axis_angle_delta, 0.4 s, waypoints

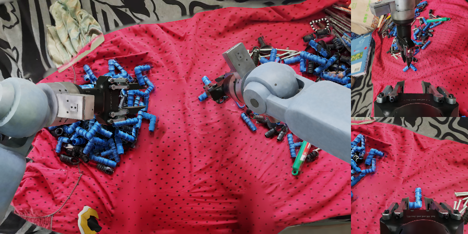R 652 -65 37, 42 28 -86, 53 -85 -1, 32. L 567 94 175, 31 -64 -70, -88 8 -47, 37. Camera 179 44 1107, 34 -2 -94, -5 -100 0

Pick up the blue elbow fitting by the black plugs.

right position: 1.6 0.4 -2.6; rotation: -0.96 -0.24 0.18 0.7; gripper: 3.2
left position: 0.0 0.0 0.0; rotation: 0.58 0.50 0.64 0.1; gripper: 3.6
